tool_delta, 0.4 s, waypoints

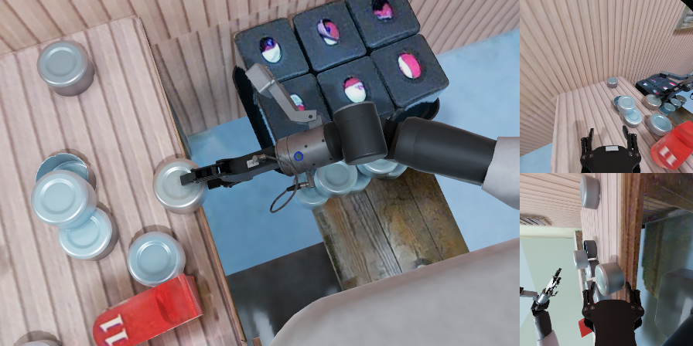R -89 827 187, -88 44 -18, 43 90 11, 70. L -386 677 9, 1 57 82, 100 3 -4, 70. Camera 862, 0 97 24, 100 0 0

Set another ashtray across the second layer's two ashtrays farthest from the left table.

R499507503508500502499
